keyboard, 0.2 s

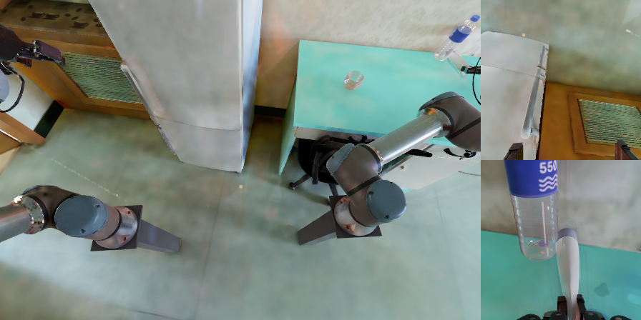R 1152 827 919, -5 60 80, 100 0 6, 11. L -542 435 514, -2 87 49, -100 -1 -2, 87. Camera 866, -1 90 44, 100 1 0

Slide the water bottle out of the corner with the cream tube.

R> a11 x11
